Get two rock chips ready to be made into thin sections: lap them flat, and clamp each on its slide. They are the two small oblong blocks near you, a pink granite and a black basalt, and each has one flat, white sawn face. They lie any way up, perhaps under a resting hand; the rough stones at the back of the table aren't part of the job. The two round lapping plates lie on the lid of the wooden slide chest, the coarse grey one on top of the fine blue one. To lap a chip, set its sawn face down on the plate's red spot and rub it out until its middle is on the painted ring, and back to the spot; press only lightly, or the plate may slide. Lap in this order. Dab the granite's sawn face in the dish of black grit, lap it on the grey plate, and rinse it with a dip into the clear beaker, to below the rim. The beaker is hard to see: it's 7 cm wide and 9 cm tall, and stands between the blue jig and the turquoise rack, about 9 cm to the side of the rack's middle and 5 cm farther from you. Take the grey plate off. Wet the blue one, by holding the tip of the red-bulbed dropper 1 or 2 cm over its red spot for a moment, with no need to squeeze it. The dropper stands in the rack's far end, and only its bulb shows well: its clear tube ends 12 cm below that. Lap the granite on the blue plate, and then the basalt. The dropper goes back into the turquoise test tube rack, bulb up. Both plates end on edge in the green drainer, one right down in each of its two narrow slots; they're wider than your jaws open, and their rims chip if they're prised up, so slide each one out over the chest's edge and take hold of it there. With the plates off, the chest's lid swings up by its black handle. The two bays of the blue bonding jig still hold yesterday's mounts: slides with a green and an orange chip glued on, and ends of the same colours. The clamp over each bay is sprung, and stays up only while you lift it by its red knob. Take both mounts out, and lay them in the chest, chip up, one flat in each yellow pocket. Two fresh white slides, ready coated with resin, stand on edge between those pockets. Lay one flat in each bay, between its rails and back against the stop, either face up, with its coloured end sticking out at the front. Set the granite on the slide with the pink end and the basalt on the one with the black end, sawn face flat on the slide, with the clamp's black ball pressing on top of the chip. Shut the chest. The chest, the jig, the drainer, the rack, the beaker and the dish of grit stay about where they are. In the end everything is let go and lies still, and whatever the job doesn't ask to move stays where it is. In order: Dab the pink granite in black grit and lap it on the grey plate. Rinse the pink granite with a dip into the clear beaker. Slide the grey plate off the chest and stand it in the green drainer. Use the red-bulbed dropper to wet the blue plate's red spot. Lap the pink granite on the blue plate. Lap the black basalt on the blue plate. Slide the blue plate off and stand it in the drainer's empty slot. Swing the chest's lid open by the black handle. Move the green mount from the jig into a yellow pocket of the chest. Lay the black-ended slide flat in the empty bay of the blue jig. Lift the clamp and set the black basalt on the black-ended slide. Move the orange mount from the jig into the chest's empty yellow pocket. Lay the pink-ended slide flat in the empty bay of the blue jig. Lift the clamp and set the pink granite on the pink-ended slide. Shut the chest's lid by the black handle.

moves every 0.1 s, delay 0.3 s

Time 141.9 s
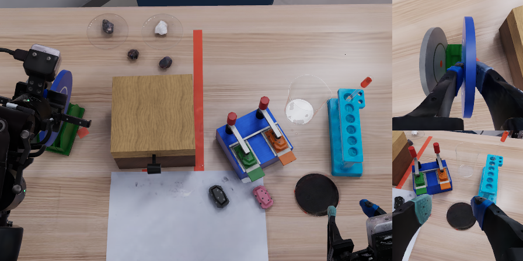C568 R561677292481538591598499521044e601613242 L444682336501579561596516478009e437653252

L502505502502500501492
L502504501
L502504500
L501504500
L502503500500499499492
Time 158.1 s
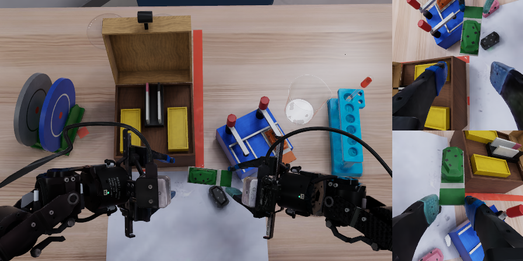C568 R515697306417549528507460591028e588641257 L496689303574561530502543410046e423640249

R499500501 L501498500
hold
hold
hold
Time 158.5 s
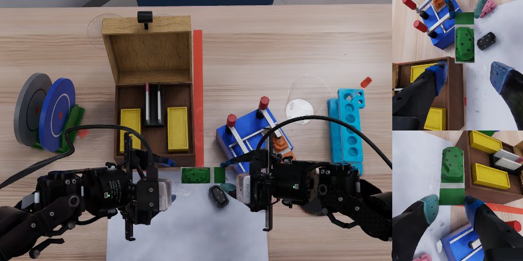C568 R513697307417550522498457590028e587642260 L496689302574561529501542409046e423639250

hold
hold
hold
hold
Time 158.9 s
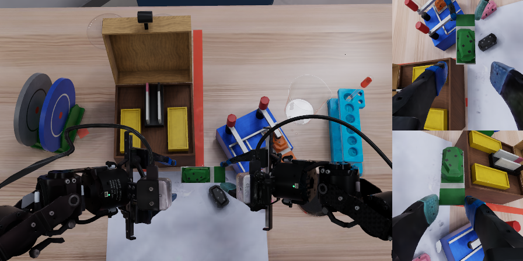C568 R513696307417550522498457590028e587642260 L497689302574560530501543410046e423639250

hold
L507506504
L515511507500499499500
L516513507
L511512506
L508510506
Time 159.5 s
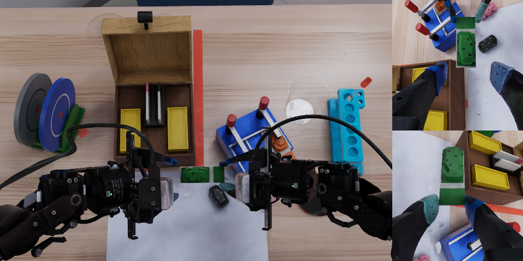C568 R513696307416550522498457590028e586642260 L499689303575559530502543410046e424640251

L508509505
L504507503
L500504502
L499502501
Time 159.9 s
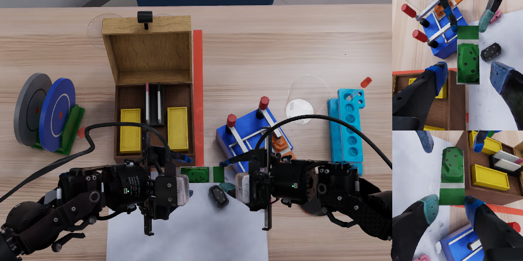C568 R513696307416550522498457590028e586642260 L504693305575559530502543410046e428644253

L499502501
L499502501
L499502501
L499502501
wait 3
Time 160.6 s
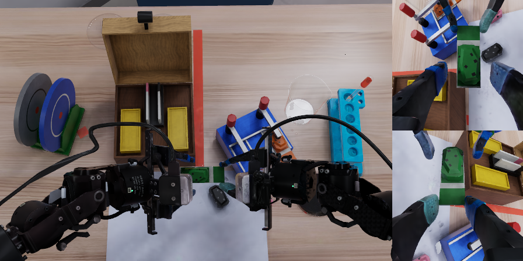C568 R513696307416550522498457590028e586642260 L504694305575559530502543410046e429645254

L500500500500499500460
L500500500500499500460
L501499499500500500468
L501499500500500500478
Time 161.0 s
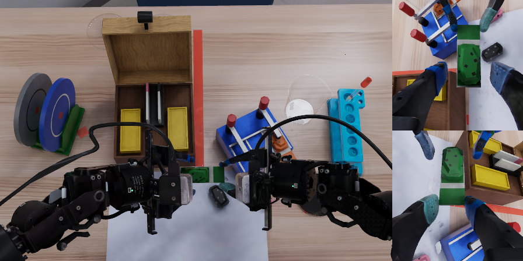C568 R513696307416550522498457590028e586642260 L504694306574560530503543410039e429645254

L500500500500500500478
L500500500500500500478
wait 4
R500500500500500500524
R499500500500500500524
R500500500500500500520
hold
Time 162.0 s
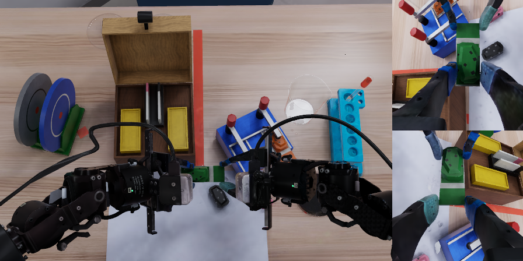C568 R513696307417550522498457590029e586642260 L504695306574560531503543410024e429645254

hold
hold
hold
R515491495499502501500
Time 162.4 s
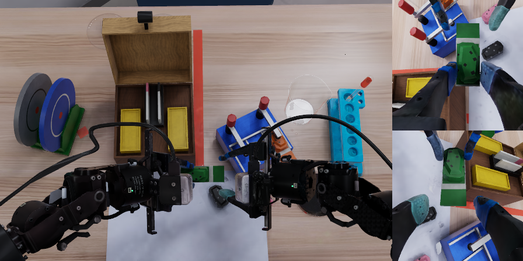C568 R512696307416550522498457590050e587641259 L504695306574560531503543410024e429645254

R530483490498504501500
R538482485491516501500 L492500505497489496490
R534484482485526503500 L485499511494479493490
R529487475482530504500 L478501514491472491490
R529488475481531504500 L476500516490468490490
R525489475481528504500 L476500516489467490490
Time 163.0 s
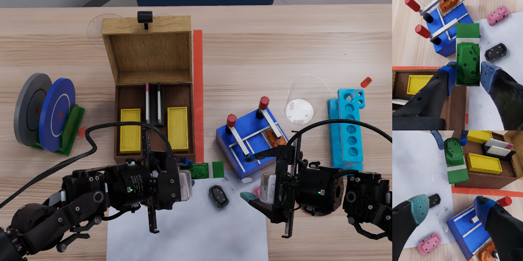C568 R523690304419551531513465593050e594633253 L503694307573558536513540409024e429646252

R523490477483525503500 L478500516489468489490
R517492483487519502500 L478499516490467489490
R512495486491514502500 L478499516490467489490
R505497492495507501500 L478499516490468488490
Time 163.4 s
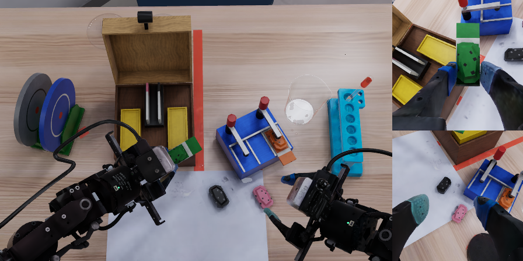C568 R535686296434557549553490584050e600620245 L493694314559555559557523421024e429647246

R501500495 L478498517490467488490
L478498517490467489490
L479498516490468489490
L481502515492472490490e525516499
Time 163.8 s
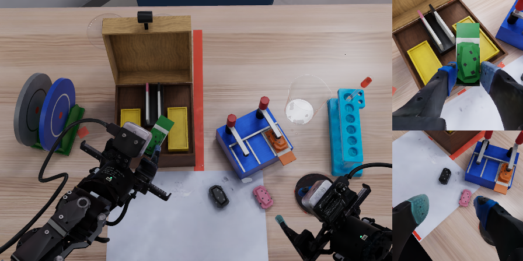C568 R539684292441561553567500575050e601612244 L485694320540557572586505449024e432650242

L484506514494477491490e527516500
L490514508497487496490
L495521501498496500490
L499515499
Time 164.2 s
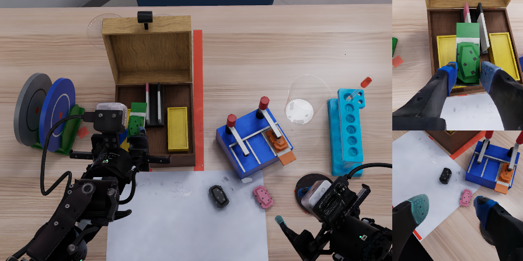C568 R539684292441561553567500575050e601612244 L476694327514563577599485495024e440656241

L499507498
hold
hold
hold
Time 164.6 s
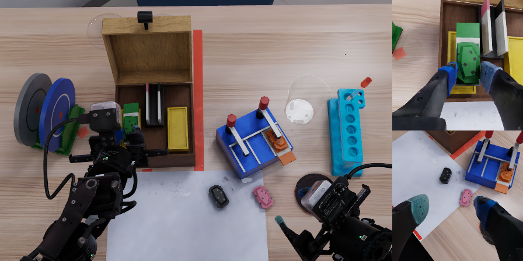C568 R539684292441561553567500574050e601612244 L474699329508565576599483503024e445659241

hold
hold
hold
L500504500
L500508500499500499490
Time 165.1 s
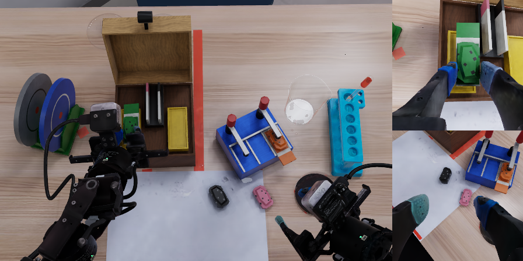C568 R539684292441561553567500574050e601612244 L474700328509564576599483503024e445659241

L500509500
L500507500
L498503499
L496501497
L496501495499499503490e503501494
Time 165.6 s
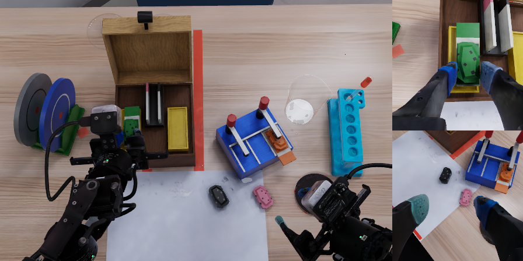C568 R539684292441561553567500574050e601612244 L474702328509565575599483503024e446659241

L495503494498499505490e504502495
L500503496496499507490
L501503499494499510490
L501504500494499510490
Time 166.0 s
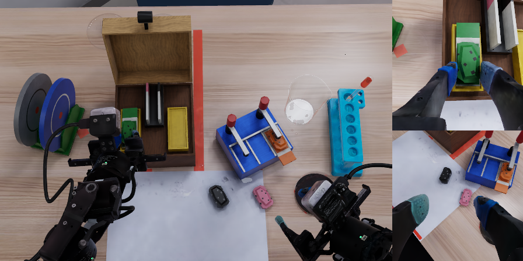C568 R539684292441561553567500574050e601612244 L473703328508565576599486502024e446659241

L502504501495499508490
L500504500496499505490e511504503
L500502500e509503499
hold
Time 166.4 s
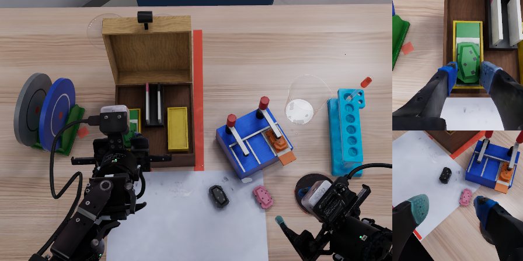C568 R539684292441561553567500574050e601612244 L473703327499569572600498504024e447660243

hold
hold
L500501499500500500514
L500501499500500500512
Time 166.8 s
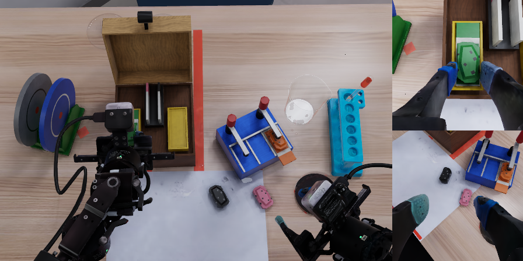C568 R539684292441561553567500574050e601612244 L473704328496571570600501504024e450660244

L500501499500500500510
hold
hold
hold
L504489497
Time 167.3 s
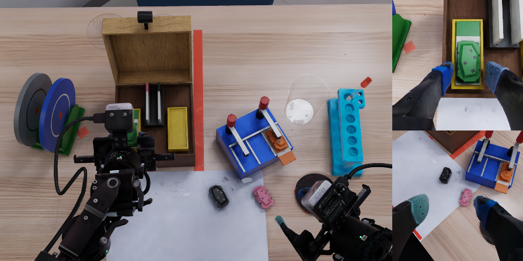C568 R539684292441561553567500574050e601612244 L473704327496571570600501504034e450660243

L508477494
L523479504
L536488515503501499500e535509511
L536494517503501499500e540509510
L526498511
L509499507
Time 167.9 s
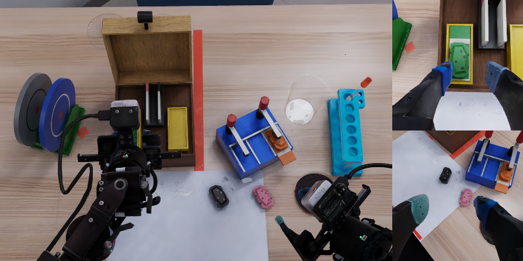C568 R539684292441561553567500574050e601612244 L478698327495571571600502505034e452661244

L504498504
hold
hold
hold
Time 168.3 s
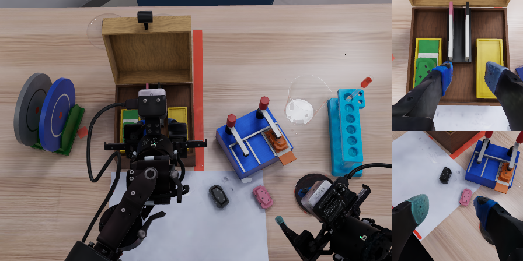C568 R539684292441561553567500574050e601612244 L487697332497569572600500504034e461663247

L501502504500500500477
L501504508500500499477
L500508512500500499486
L500510514
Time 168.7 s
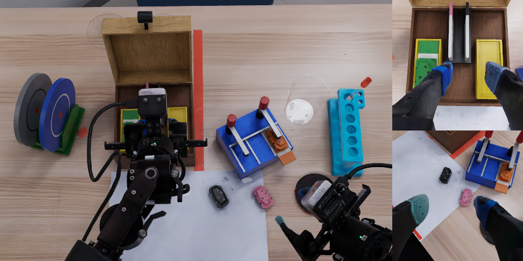C568 R539684292441561553567500574050e601612244 L487698332496570572600501505030e462663248

L498511514
L499511513
L499506508
L499502503
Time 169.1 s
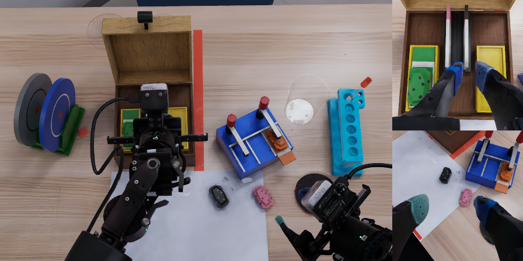C568 R539684292441561553567500574050e601612244 L487701336497570572600500504012e463663251

hold
hold
hold
hold
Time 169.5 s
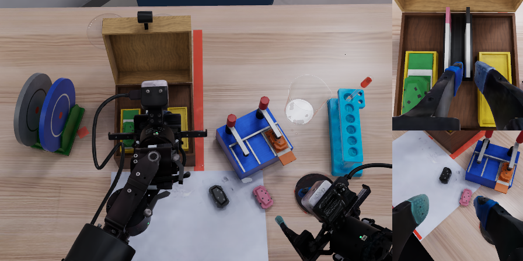C568 R539684292441561553567500574050e601613244 L487704338496570571600501505012e464662253

R489501510490495501500 L499500500500500500488
R478502519481491502500 L498500499500500500488
R470494532482490504500 L499488497
R470495531480489503500 L501476495
R476496526484491503500 L506473490509510503500
R482496523490494502500 L511478484518520506498
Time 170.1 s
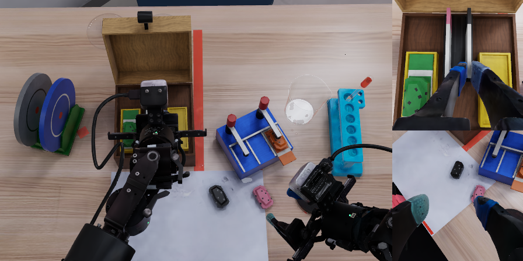C568 R534686293438571533561517578050e600619246 L487703338497570571600500505004e464662252

R492499512495498501500 L514491476520526508498
R496498507 L516496476521528508498
R499499502 L515499476521528508498
L513501477521527509498
